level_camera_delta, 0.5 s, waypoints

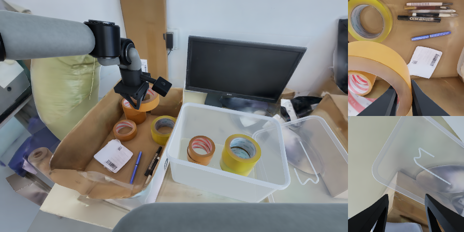R 451 334 200, 0 100 0, -46 0 89, 44. L -114 364 406, 0 100 0, -32 0 -95, 16. Base. Camera 620, 0 72 70, 100 0 0

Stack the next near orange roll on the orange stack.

R500500500500500500501 L682502435502496500484 B500500500
